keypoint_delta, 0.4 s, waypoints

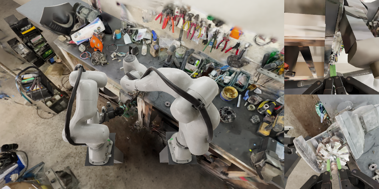R -70 1010 581, 0 100 0, 86 0 51, 16. L -138 1227 484, 94 -5 32, -11 -98 15, 0. Camera 1207, 0 89 46, 100 0 0

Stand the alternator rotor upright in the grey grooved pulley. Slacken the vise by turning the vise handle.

R500499500514501508486501492 L535458464503500495502500495
